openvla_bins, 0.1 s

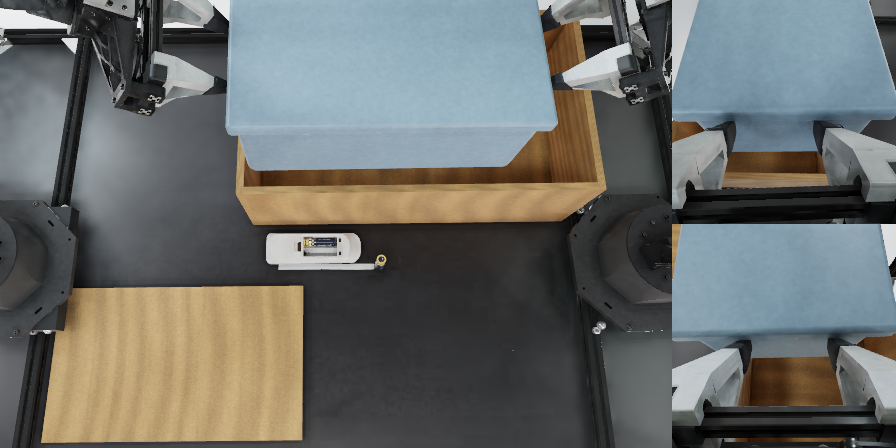R 227 -184 572, -78 18 59, -2 -96 28, 63. L -119 -178 560, 81 9 58, 6 97 -24, 63. Camera 805, -1 -28 -96

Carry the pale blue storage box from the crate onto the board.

121 136 126 128 128 129 255 120 136 126 128 128 128 255
